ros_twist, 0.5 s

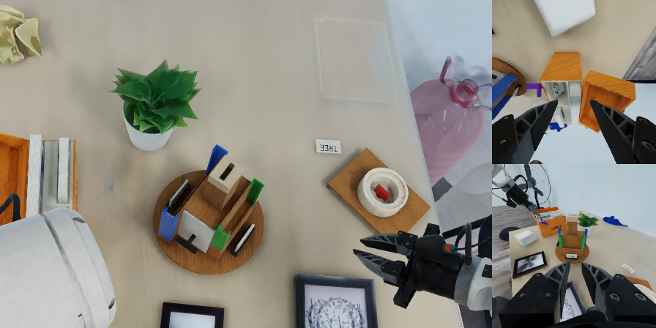R 336 -217 232, 50 70 -51, 82 -57 1, 20. L 394 309 177, 53 2 -85, -1 100 2, 57. Camera 11 193 1170, 45 -21 -87, -9 -98 19

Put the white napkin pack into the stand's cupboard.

right_twist: {linear: {x: 0.000, y: 0.000, z: 0.000}, angular: {x: 0.00, y: 0.00, z: 0.00}}
right_gripper: {position: 0.020}
left_twist: {linear: {x: -0.081, y: 0.000, z: -0.019}, angular: {x: 0.09, y: 0.29, z: 0.00}}
left_gripper: {position: 0.057}
